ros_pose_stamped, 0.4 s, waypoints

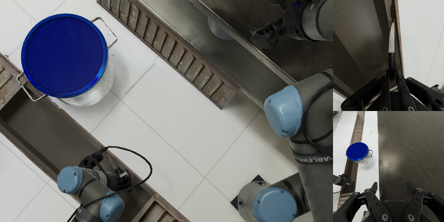R 377 -433 568, 48 -2 -88, -1 -100 2, 87. L 355 83 16, -31 -27 -91, -9 -95 31, 19. Camera 282 -38 1436, 11 -11 -99, -69 -73 0
right_pose: {position: {x: 0.3771, y: -0.4325, z: 0.5679}, orientation: {x: 0.969, y: 0.000, z: 0.247, w: 0.011}}
right_gripper: {position: 0.0873}
left_pose: {position: {x: 0.3549, y: 0.0830, z: 0.0162}, orientation: {x: 0.975, y: -0.067, z: -0.150, w: 0.147}}
left_gripper: {position: 0.0186}

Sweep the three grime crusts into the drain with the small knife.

left_pose: {position: {x: 0.3791, y: 0.0854, z: 0.0162}, orientation: {x: 0.976, y: -0.066, z: -0.146, w: 0.148}}
left_gripper: {position: 0.0002}
